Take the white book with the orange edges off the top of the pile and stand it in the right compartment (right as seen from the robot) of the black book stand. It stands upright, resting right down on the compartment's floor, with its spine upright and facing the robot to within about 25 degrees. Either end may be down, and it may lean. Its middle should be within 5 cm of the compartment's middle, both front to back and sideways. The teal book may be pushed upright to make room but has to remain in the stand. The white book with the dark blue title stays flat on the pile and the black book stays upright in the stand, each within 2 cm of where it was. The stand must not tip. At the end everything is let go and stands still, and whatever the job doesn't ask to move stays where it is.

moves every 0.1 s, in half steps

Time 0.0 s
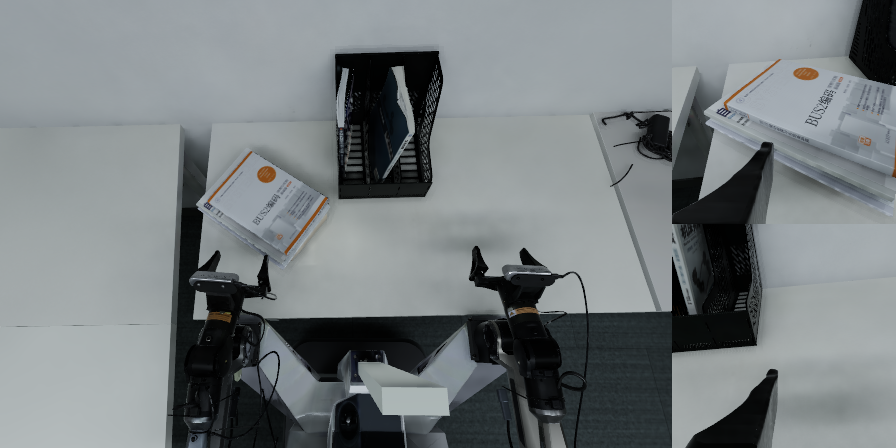C570 R588687302499535594600507498100 L445686298506533594600502493101

L498490501495498497500
L497482503489496494500
L493458514477490486500
L490438525466484479500
L484426551455476473500
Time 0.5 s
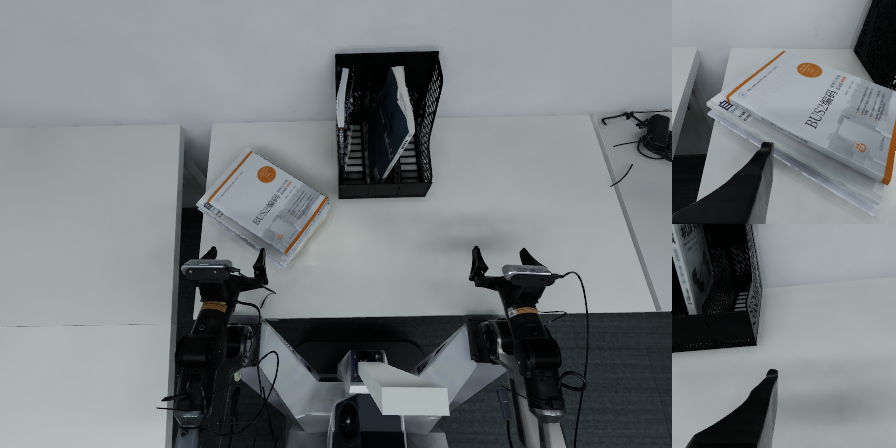C570 R588687302499535594600507498100 L444679300503546589600494500101

L480424571450470470500
L474440595447464469500
L468456610444458469500
L460484625445454474500
L455504634445450476500
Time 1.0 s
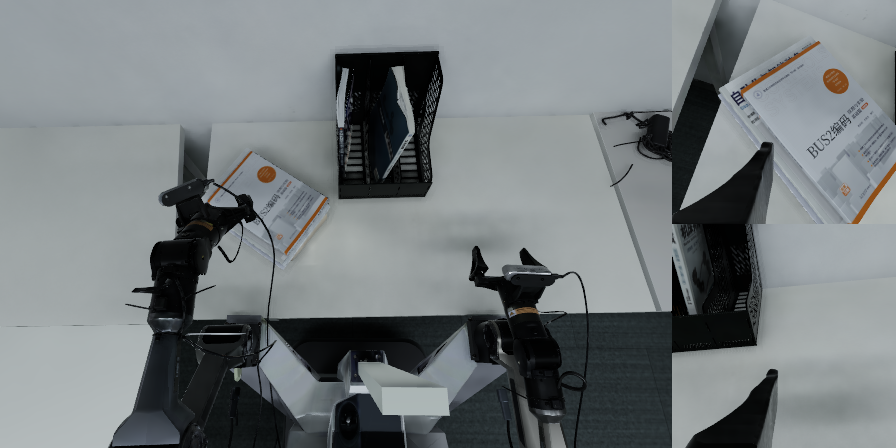C570 R588687302499535594600507498100 L438669322495577564593480531101

L449536640448448479500
L444558639449446481500
L440588629450444485500
L438602621454444490500
L444610597458450494500
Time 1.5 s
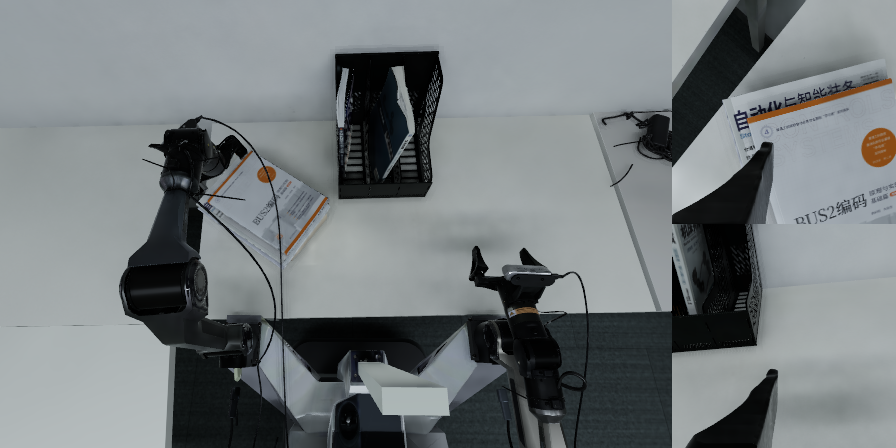C570 R588687302499535594600507498100 L427685350487595528571489569101

L448610577463454498500
L463584548473466500500
L472558529482474500500
L485528513490486501500
L490508506496492501500
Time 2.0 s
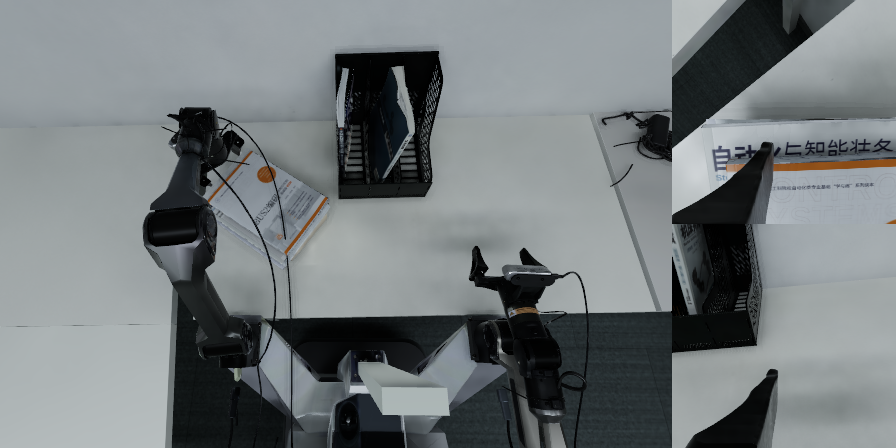C570 R588687302499535594600507498100 L422701359484598510557501582101

L494500500
L494498500
L496498498
L496498498
hold
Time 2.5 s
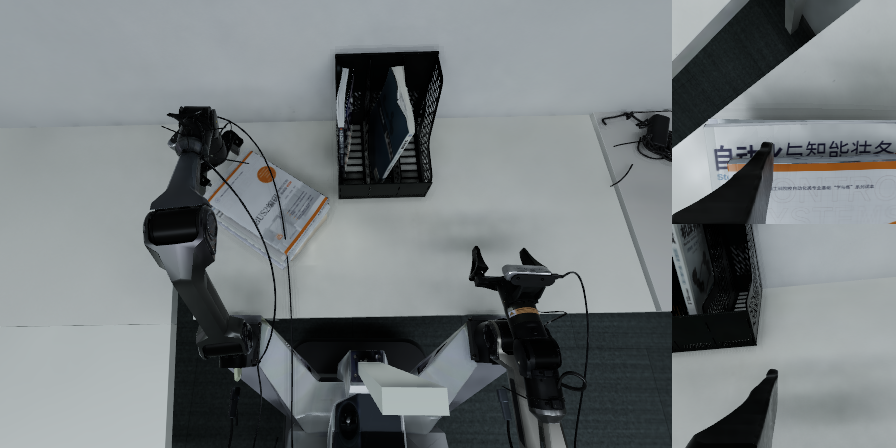C570 R588687302499535594600507498100 L421700359484598509556501583101

hold
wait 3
L498504501
L498508501499500498500
L498520501498500494500
L500530503495500491500
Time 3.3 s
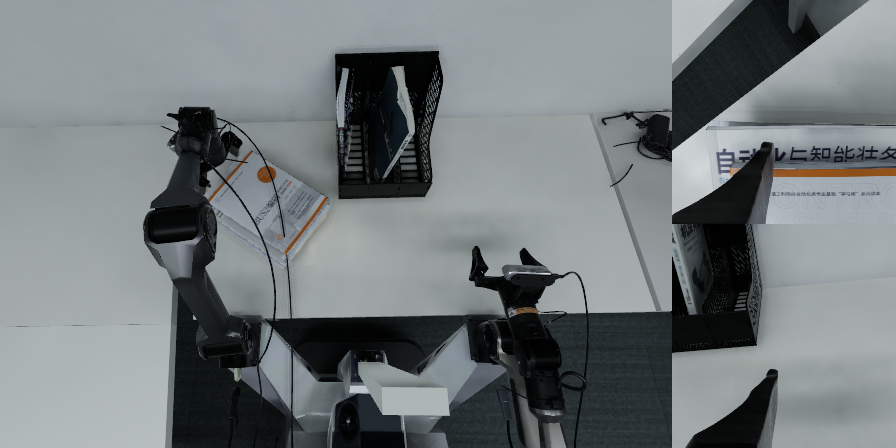C570 R588687302499535594600507498100 L420702359484598507555503584101

L501536504495500488500
L504538505494500487500
L508530501495500488500
L511522498496500490500
L516510491499498493500
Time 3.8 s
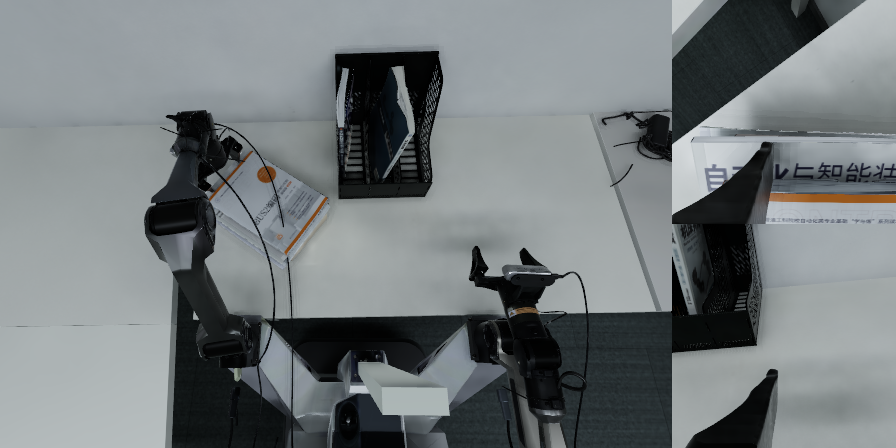C570 R588687302499535594600507498100 L420708359490599503554503584101

L519504486
L520504480502496496500
L520500480503494497500
L518498487503494497500
L519498489503494497500
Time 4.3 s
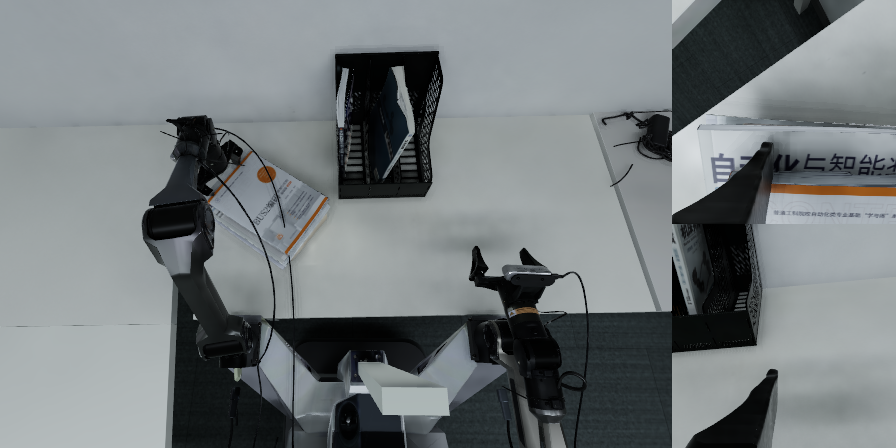C570 R588687302499535594600507498100 L421709356490599503551502586101

L519500491
L519500491
L518500493
L520500493
L520502493
L519502491
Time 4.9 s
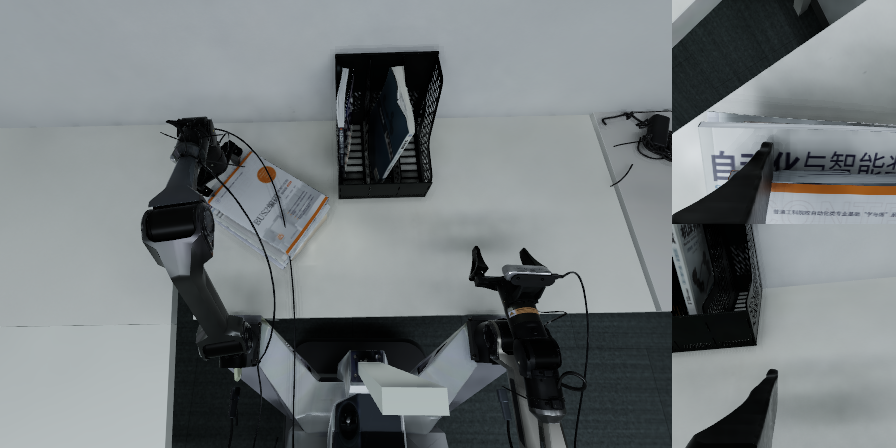C570 R588687302499535594600507498100 L421709355490599504550502586101

L516502494
L513502497
L510502499
L508502501
L506502500
L506502500
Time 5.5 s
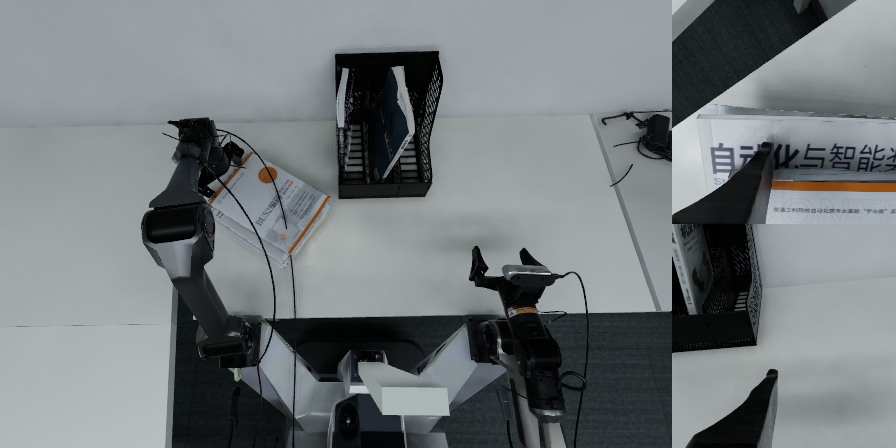C570 R588687302499535594600507498100 L422709355490599504550502586101

L506502500
L504502499
L503502500
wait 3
L502502496
L503500495
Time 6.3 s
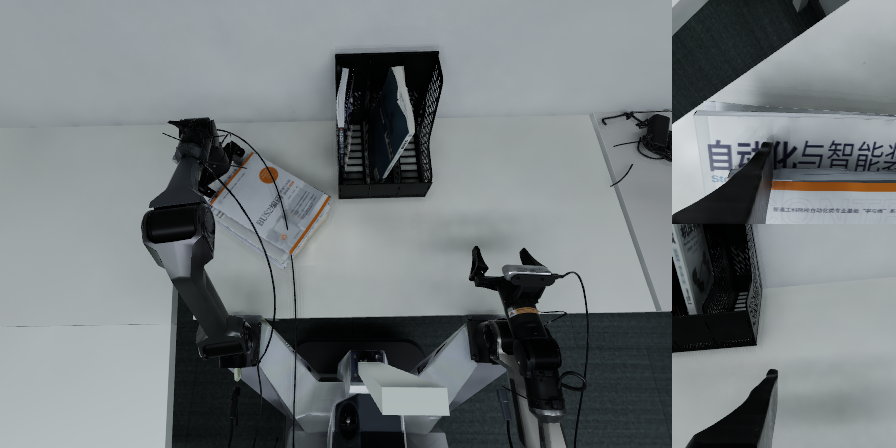C570 R588687302499535594600507498100 L423709355491600504550501586101

L507500483500496500500
L510502475500492500500
L512502468498490501500
L514502464498490501500
L514502461498490501500
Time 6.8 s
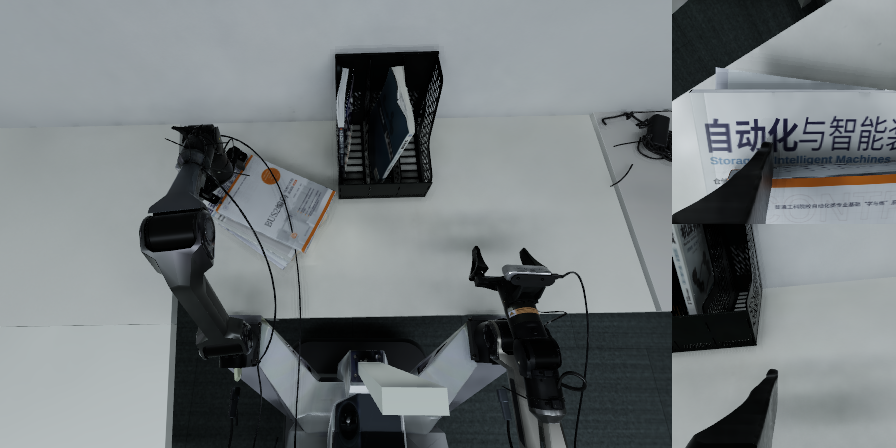C570 R588687302499535594600507498100 L426708350491600504544500590101

L514502458498490501500
L513502457496492501500
L512504455496492501500
L509504458497494503500
L507504459497494503500
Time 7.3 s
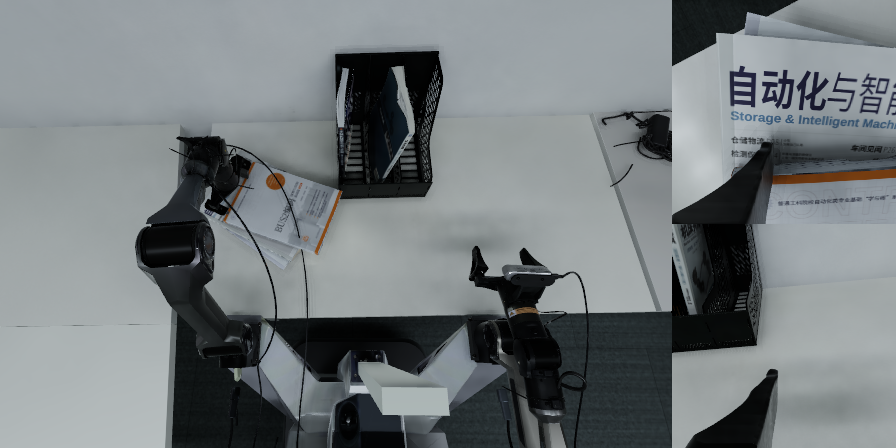C570 R588687302499535594600507498100 L430708343492600504537499593101

L504504468
L499504474
L496504483494502502500
L494504487494504502500
L492504488495504504500
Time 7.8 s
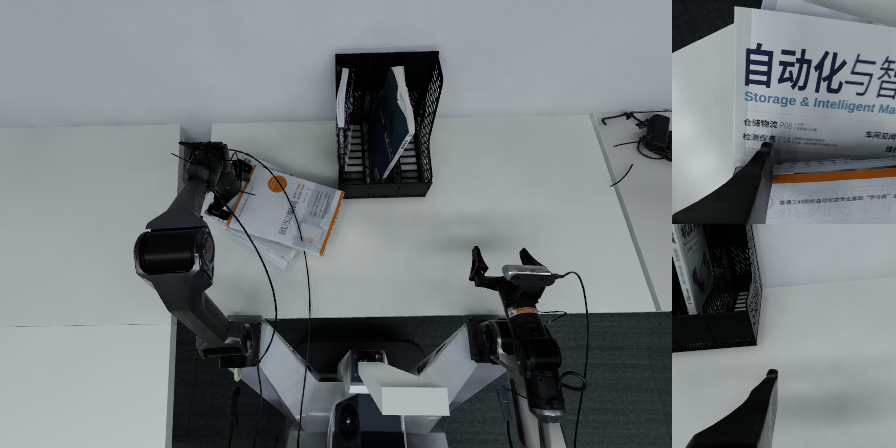C570 R588687302499535594600507498100 L432707340492600504534499594101

L492504488495504504500
L491504489495504504500
L491504489495504504500
L492504491495504504500
L492504491495504504500
L493502492
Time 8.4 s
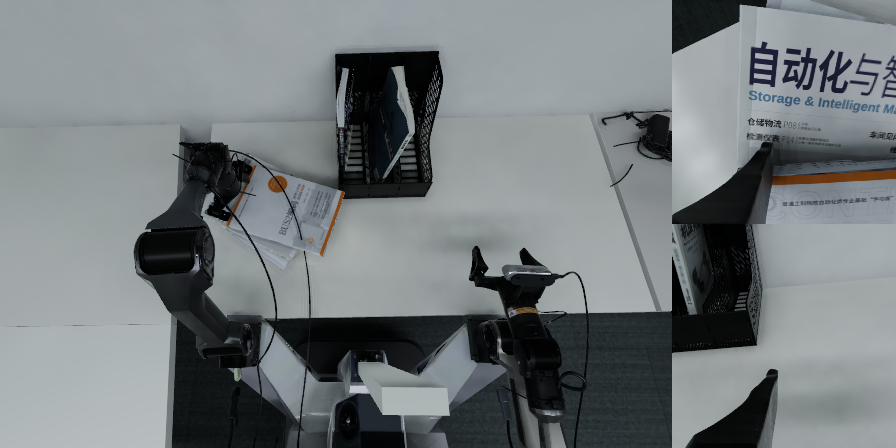C570 R588687302499535594600507498100 L431708340491600504534499594101

L495502494
L496502495
L497502497
hold
hold
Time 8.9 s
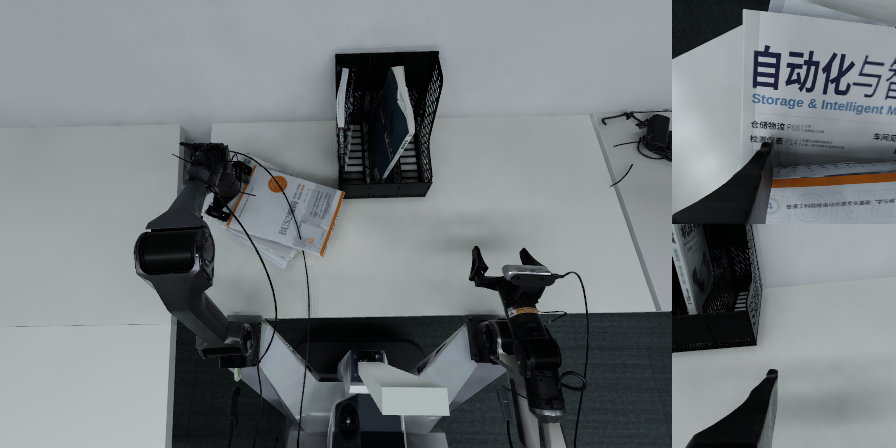C570 R588687302499535594600507498100 L431708339490599503535500594101

hold
R488492505501496507500 L499496498
R475486508499492514500 L497490500
R445464522498482531500 L493476501
R418442531498472547500 L490464504
R389424546496468562491 L473448502506498500500
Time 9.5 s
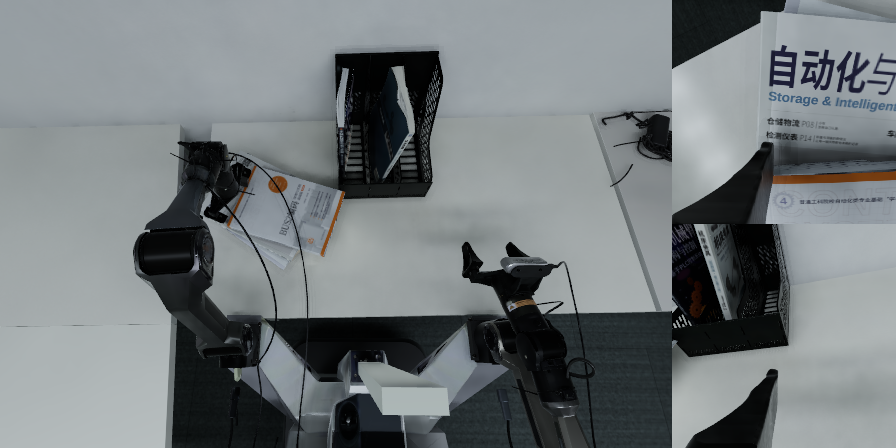C570 R579683304482538591596525509098 L430707336490599498537506593101

R371418556491470574491 L457434503513496499500
R358428563482476577491 L434426494520492501500
R352440565476482576495 L416422489527490503500
R348464561473490569493 L405428474529488506500
R345482556469494562494 L404434459528488508500
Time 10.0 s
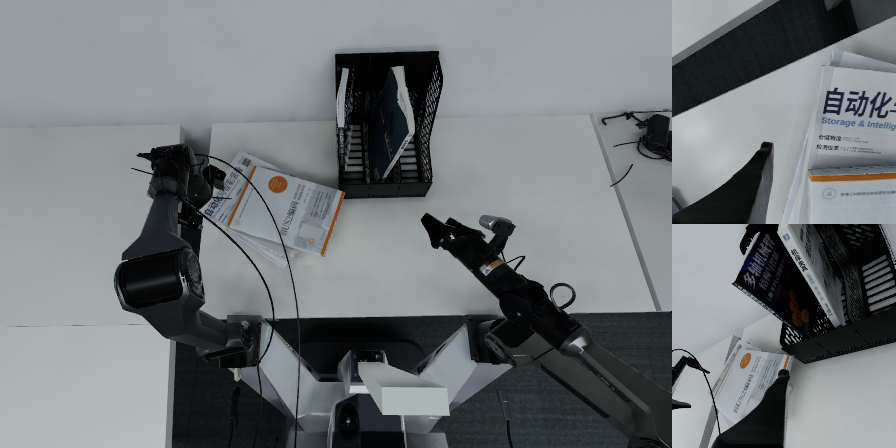C570 R552673315450535579572568515086 L419697330490600501535502594101

R345508545469500553492 L404438451529488512500
R343524533470502548495 L407440446529488515500
R347546517475506538493 L418444452527490516500
R354564503475508532495 L428448457527490516500
R365576485483510526493 L444458475523492514500
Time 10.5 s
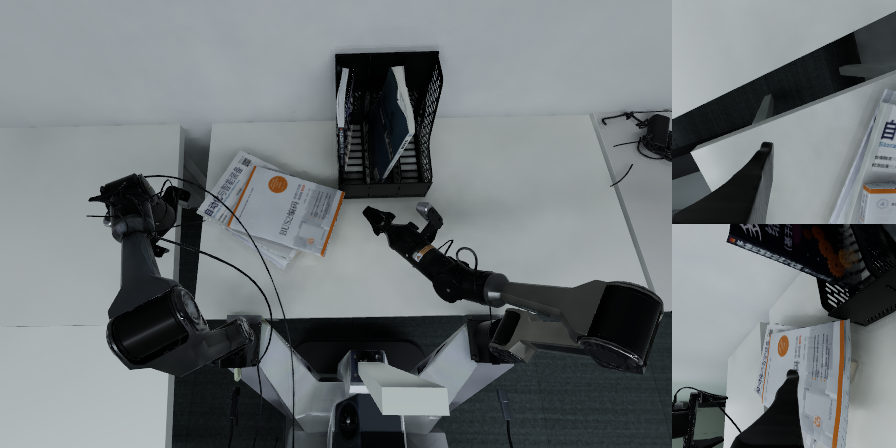C570 R517685320440538570548587494074 L403688312485598509530496595101

R376588473486512523495 L455464488522492513500
R396586463492510518494 L468470506519494513500
R416580459498510515500 L476474515519494510500
R444558466501508510500 L479476521518494508500
R463538476502506509500 L479476521516494510500
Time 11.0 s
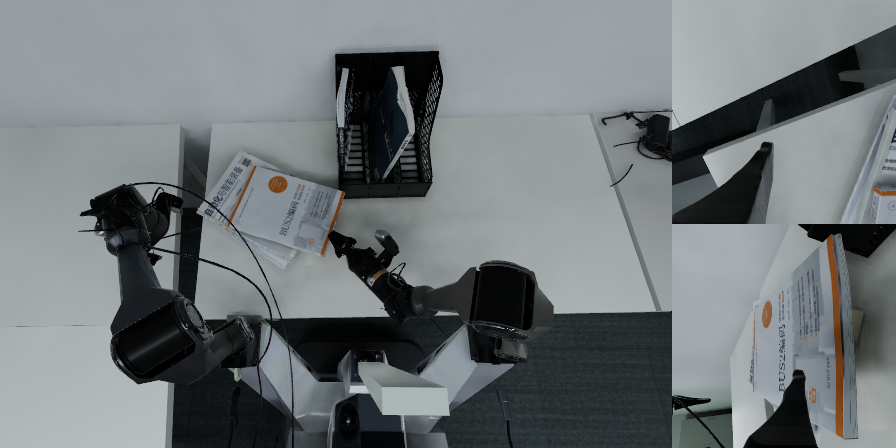C570 R498704312441538571541590486067 L401687309483598510530495595101

R481516487502504506500 L480476523516494510500
R492502497504502505500 L480476523516494510500
R496496501 L483480520514494507500
R496496501 L486486515510496505500
R496496501 L492490509505498503500
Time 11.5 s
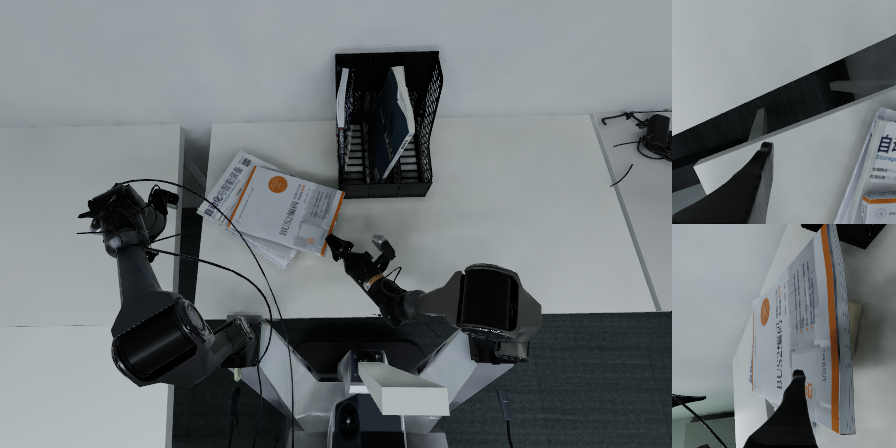C570 R497705311441537572539591486067 L399685311480597516529490595101

R496496501 L495492507
R496496501 L497494503
hold
hold
hold
